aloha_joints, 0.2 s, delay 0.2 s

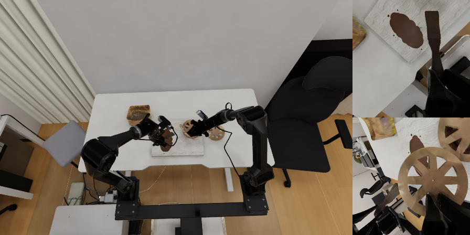R joints 20 122 -58 78 48 -33, 290 -25 164, -10 76 -65, -28 -65 -71, 14. L joints -38 85 -45 4 44 6, 219 151 236, 10 -8 -99, -73 -69 -2, 19. Camera -189 45 1166, 51 1 -86, -3 -100 -3
[-0.661, 1.482, -0.788, 0.069, 0.775, 0.111, 0.19, 0.357, 2.133, -1.014, 1.369, 0.846, -0.573, 0.14]

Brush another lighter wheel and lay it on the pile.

[-0.542, 1.711, -0.900, 0.069, 0.723, 0.113, 0.00, 0.455, 2.045, -0.951, 1.411, 0.504, -0.767, 0.00]
